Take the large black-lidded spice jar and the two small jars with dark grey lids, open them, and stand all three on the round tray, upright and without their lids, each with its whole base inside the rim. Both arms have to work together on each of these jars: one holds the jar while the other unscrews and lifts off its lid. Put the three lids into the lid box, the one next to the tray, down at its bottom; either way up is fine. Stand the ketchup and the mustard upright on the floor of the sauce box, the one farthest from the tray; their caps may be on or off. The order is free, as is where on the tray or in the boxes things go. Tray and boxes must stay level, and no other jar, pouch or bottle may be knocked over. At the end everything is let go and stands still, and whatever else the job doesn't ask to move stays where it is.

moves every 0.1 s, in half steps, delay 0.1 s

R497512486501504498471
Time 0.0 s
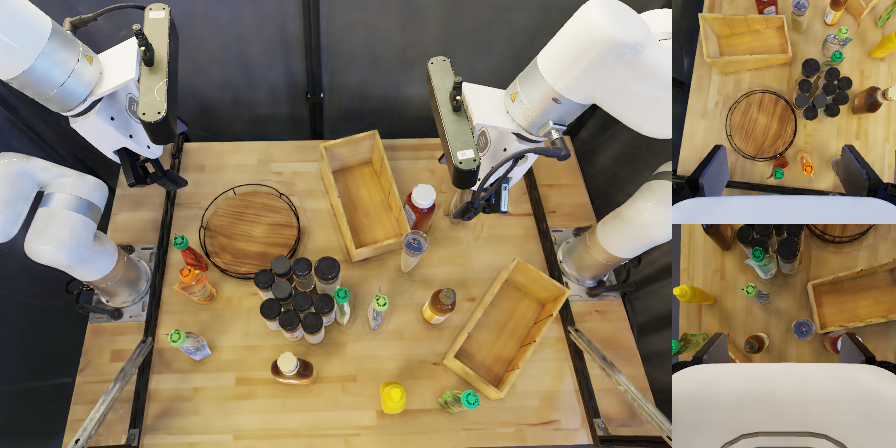C564 R545640336470595492510495401089e665606318 L447630343538592506486500599089e328619338

R492522471502510496471
R487548436502518490479
R480568412503526488495
R479582394502526486500
R478586389502528484500
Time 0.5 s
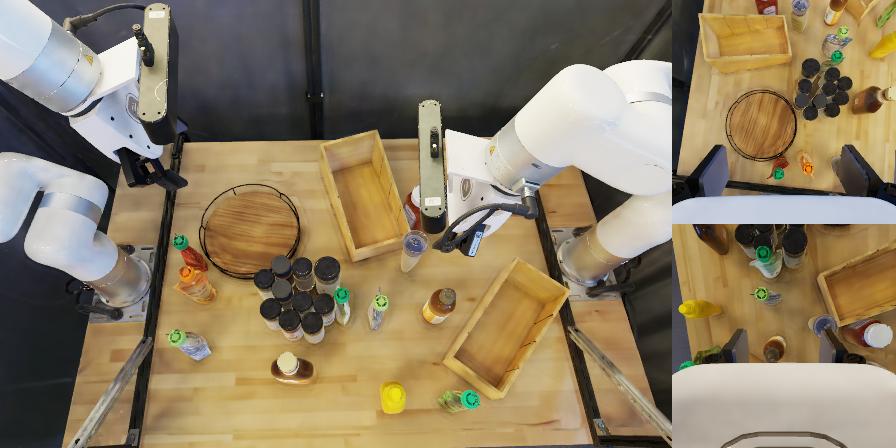C564 R541653320476597499486495401060e661607315 L447630343538592506486500599089e328619338

R477586387501528483500
R477586382498526484500
R479586383498526484500
R480584381498526484500
R480584379497526486500
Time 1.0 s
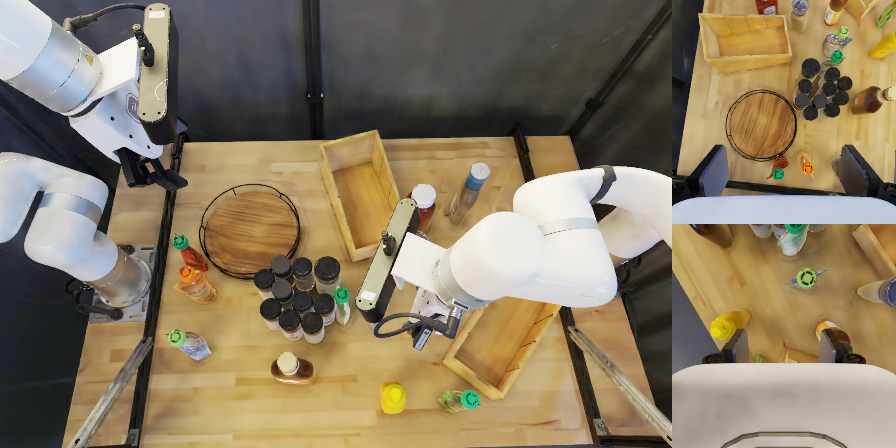C564 R534674293490599502455497411060e646610309 L447630343538592506486500599089e328619338

R480586381497526486500
R481594399499524487500
R482600417497522490500
R490580455500510496500
R498558484
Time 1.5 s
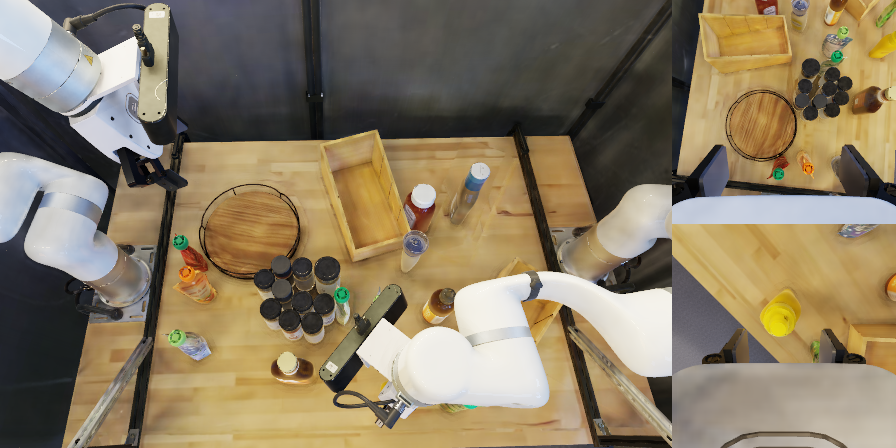C564 R530696269499600499437499422060e633621296 L447630343538592506486500599089e328619338

R501528498
R503510503
hold
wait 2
R500516500
R500532500
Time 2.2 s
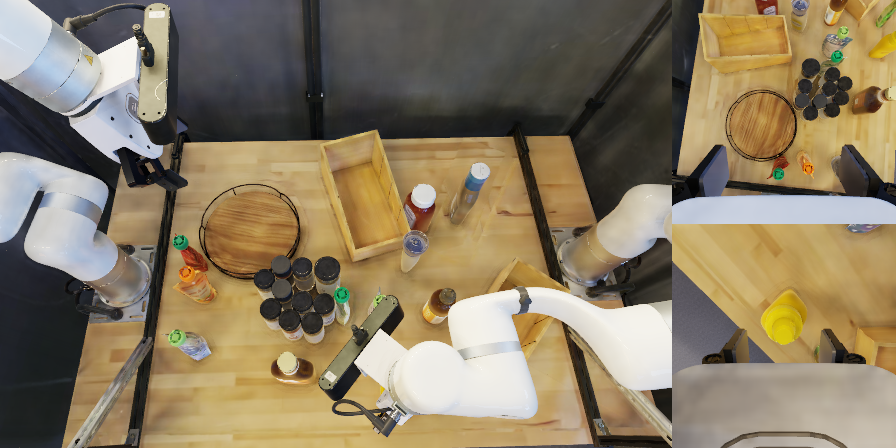C564 R529700269499600499437499422060e633623294 L447630343538592506486500599089e328619338

R502556501
R502568501
R505554504
R503534503
R499514502501500498460
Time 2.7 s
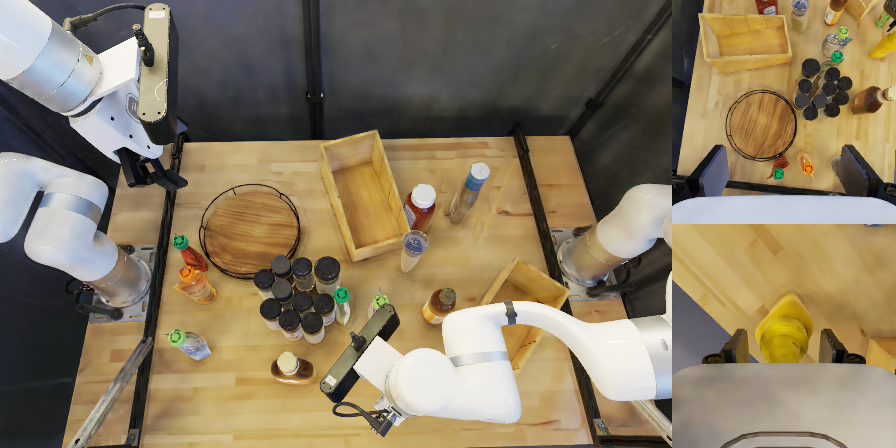C564 R530713269500600500437499422054e632626291 L447630343538592506486500599089e328619338

R501506503501500498460
R498500499500500500460
R500502500500500500461
R500502500500500500461
R500500500500500500461
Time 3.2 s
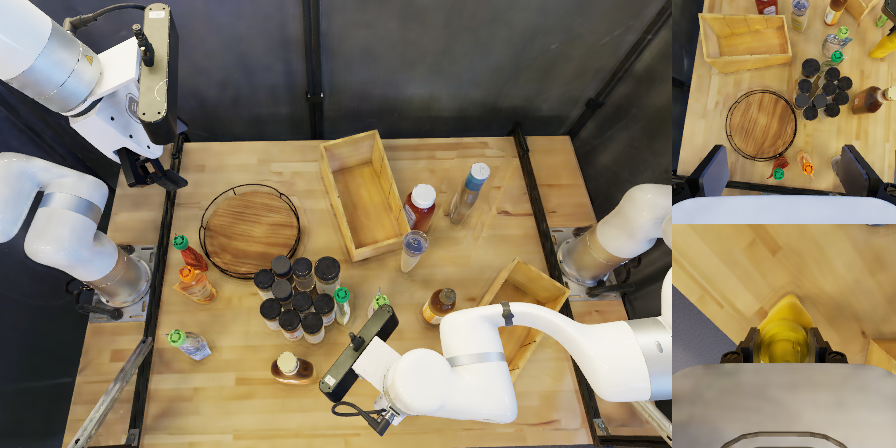C564 R530713269500600500437500422040e632627291 L447630343538592506486500599089e328619338

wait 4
R500484500
R500468500
R496428498
R496398498
R498376499
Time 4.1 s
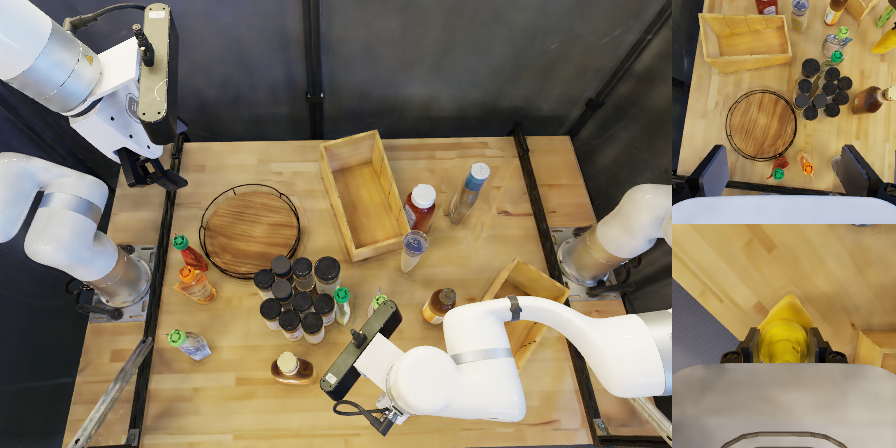C564 R531698270502600501437501422040e634623294 L447630343538592506486500599089e328619338

R506372502
R526376511
R544384520
R571408532
R589428541
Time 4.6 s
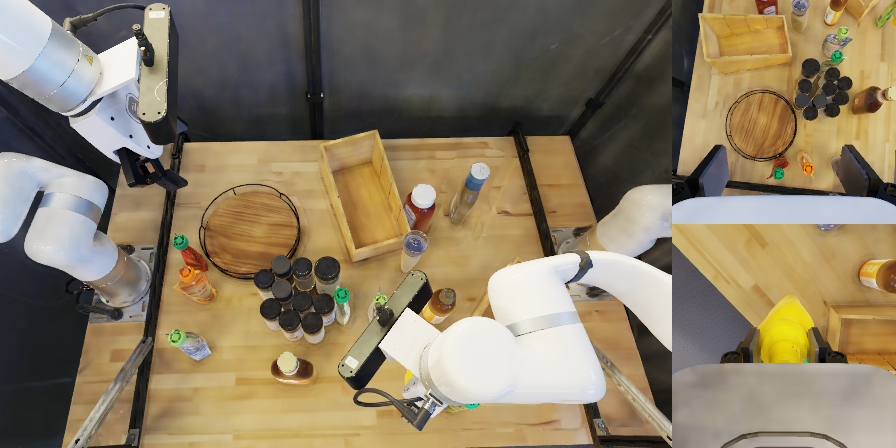C564 R541672273500600501438501422040e643615302 L447630343538592506486500599089e328619338

R603454549
R605472554
R607496561
R606510563
R594544556
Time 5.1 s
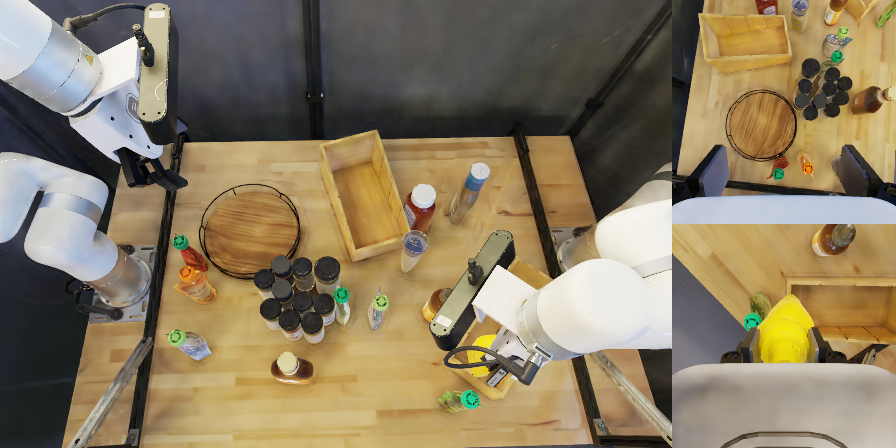C564 R570668285501600500438500421040e670611311 L447630343538592506486500599089e328619338

R580572546
R560600533
R538616524
R523624514
R512624507
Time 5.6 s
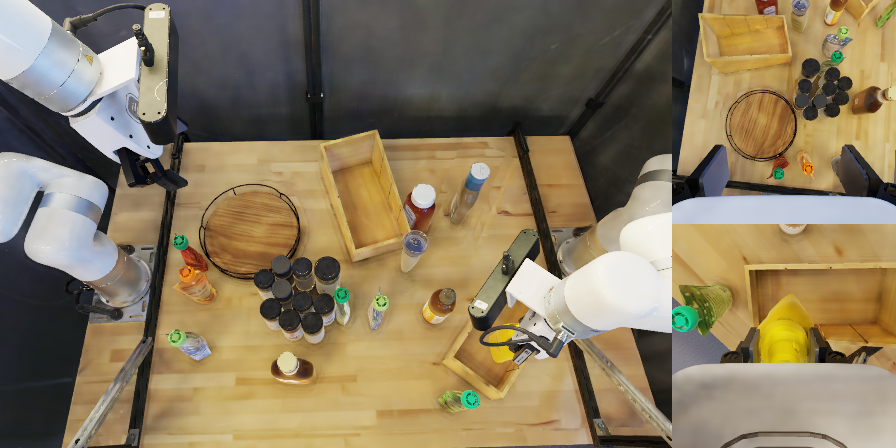C564 R582696291499600499437498422040e687619310 L447630343538592506486500599089e328619338

R508602506
R510582506
R506552502
R506532502
R500514500
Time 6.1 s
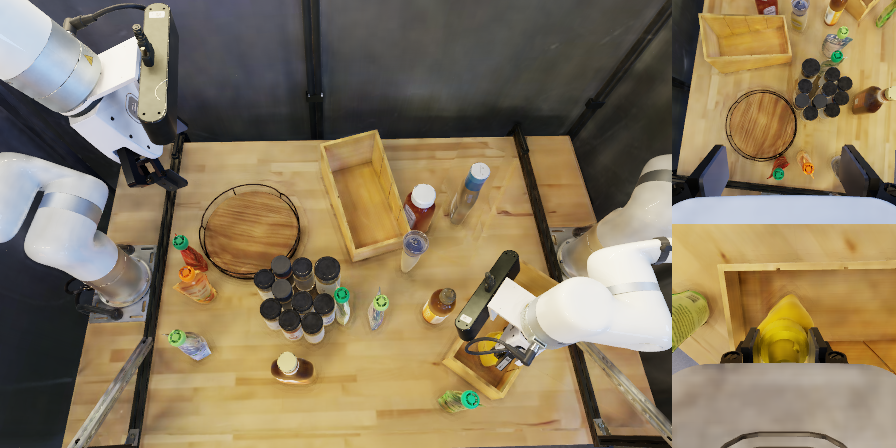C564 R583711292500600500437500422040e686620308 L447630343538592506486500599089e328619338

R502506501
hold
hold
R500498500500500500520
R500498500500500500520
R498498499500500500518
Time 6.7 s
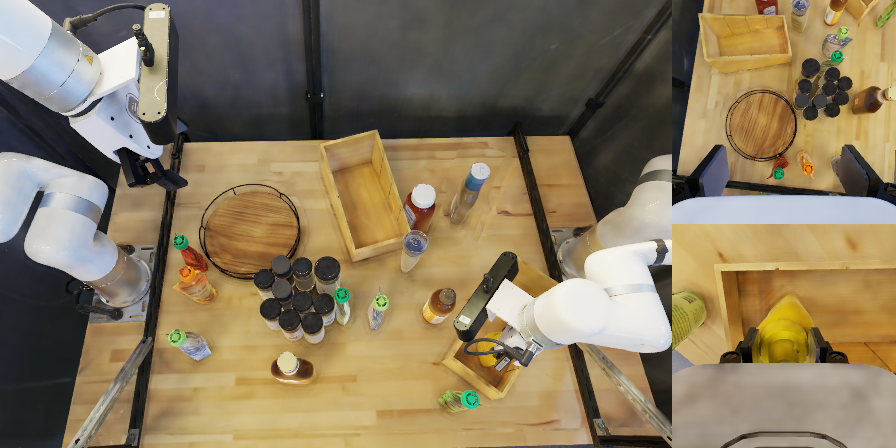C564 R584712292500600500437500422054e685620308 L447630343538592506486500599089e328619338

R498496499500500500505
R500478500
R499460502
R486426524
R476400547
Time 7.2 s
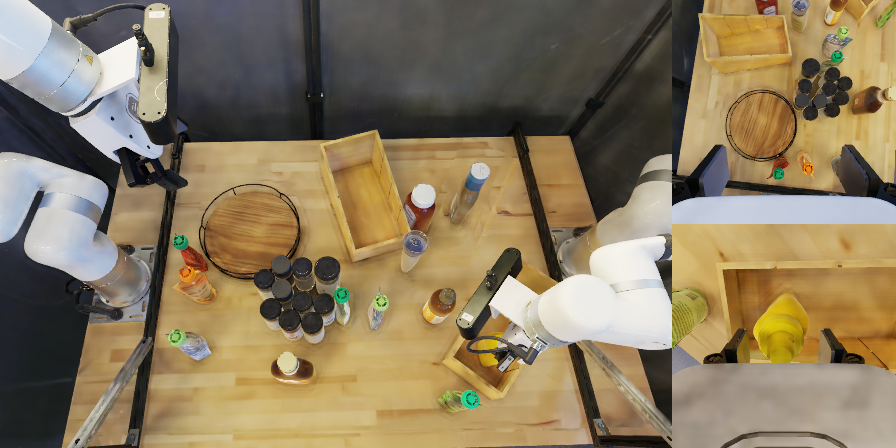C564 R584704295502600501438502422059e685619309 L447630343538592506486500599089e328619338

R458418580497494503513
R447446608497486503513
R450478622497488501509
R449498624497488501500
R455512626498490499500
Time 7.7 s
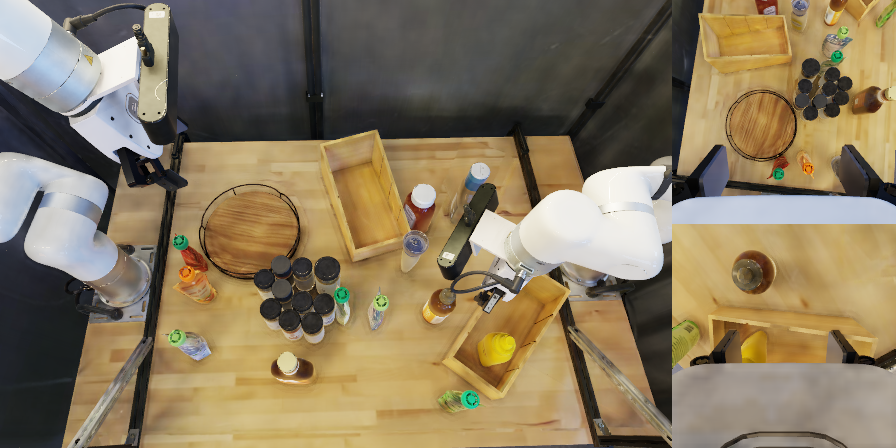C564 R571692322499600501449500414071e676613312 L447630343538592506486500599089e328619338

R455514624496490498500
R453514624497488497500
R452514623498490499500
R454514617498490499500
R458514612496490498500
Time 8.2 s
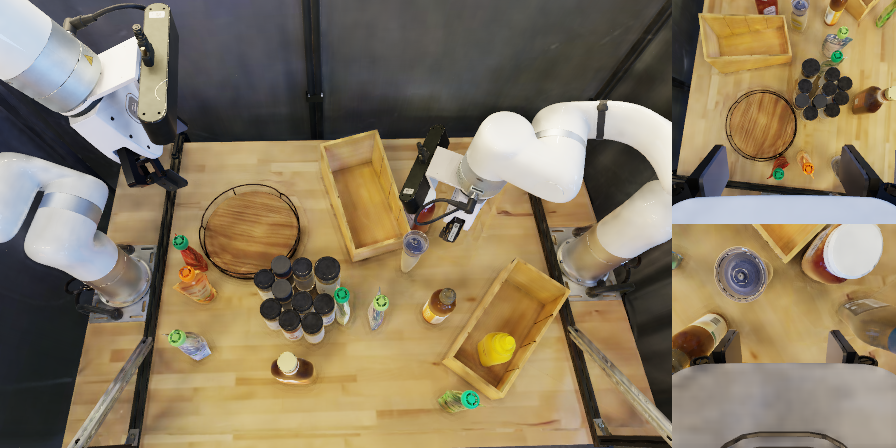C564 R558695359500600501462501408071e657604322 L447630343538592506486500599089e328619338

R467512580496494500500
R479508550498496499500
R489502521
R496500505
hold
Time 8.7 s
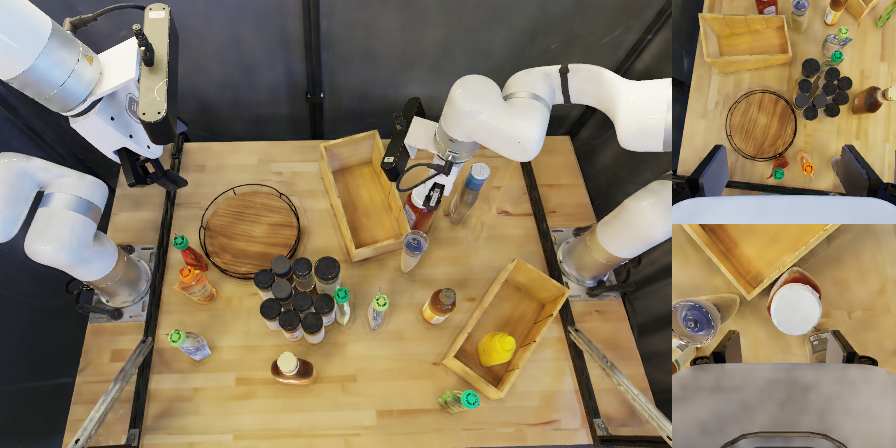C564 R554697368500600500464500407071e648600332 L447630343538592506486500599089e328619338

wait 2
R491512511
R484524524
R488552519
R491570511
R502560501
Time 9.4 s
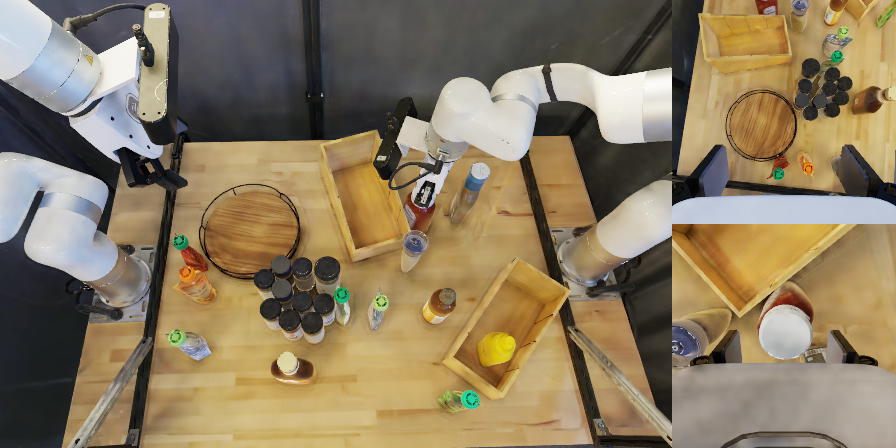C564 R551705373499600501464501407071e645600337 L447630343538592506486500599089e328619338

R503540497
R501518498498500499460
R503506497498500499460
R500500500500500500460
R500500500500500500460
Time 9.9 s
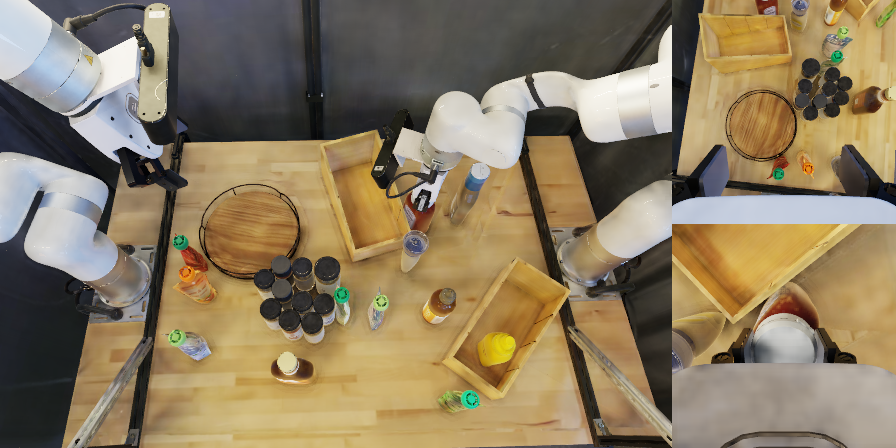C564 R551710372500600500464500407050e642599342 L447630343538592506486500599089e328619338

R500500500500500500460
R500500500500500500460
hold
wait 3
R500482500 L503508497498494504469
R500462500 L507514494499488508469
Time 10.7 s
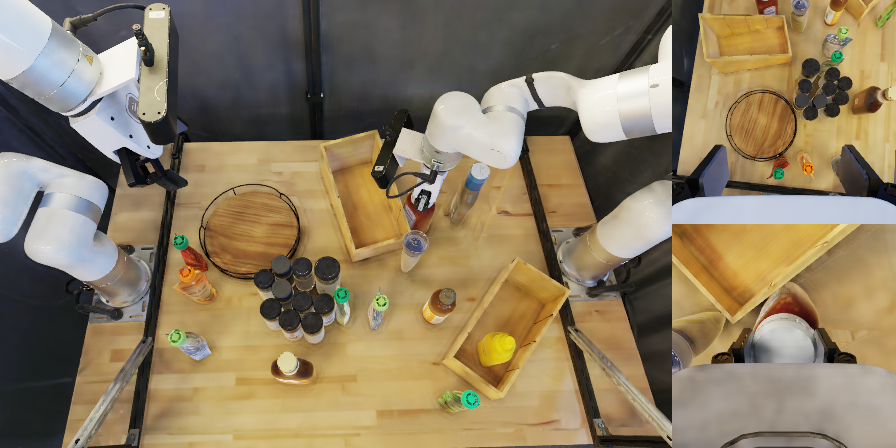C564 R552710372501600499464500407050e644600339 L447631343537593506484500599082e330618337

R508424486501496503490 L514532486498474516477
R522398468501492503490 L521544481496464520493
R541406443505480504490 L526552478494462526500
R559428420505470504490 L526554478489458526500
R571444410503470503490 L527556477488458523500
